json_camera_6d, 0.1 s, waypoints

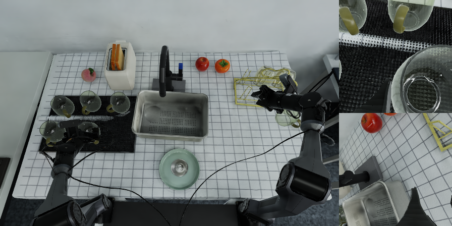R 361 -62 818, -38 -16 91, 67 63 39, 38. L -367 78 884, -6 -30 95, 99 -15 1, 89. Camera 937, -2 -42 -91
{"right": {"position": [0.361, -0.062, 0.818], "rotation": [0.633, -0.762, 0.137, 0.672, 0.628, 0.392], "gripper": 0.038}, "left": {"position": [-0.367, 0.078, 0.884], "rotation": [-0.137, -0.943, -0.304, 0.989, -0.147, 0.012], "gripper": 0.089}}

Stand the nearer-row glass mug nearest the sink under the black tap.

{"right": {"position": [0.342, -0.067, 0.817], "rotation": [0.674, -0.715, 0.186, 0.610, 0.681, 0.404], "gripper": 0.038}, "left": {"position": [-0.357, 0.060, 0.863], "rotation": [-0.144, -0.941, -0.305, 0.985, -0.167, 0.051], "gripper": 0.048}}
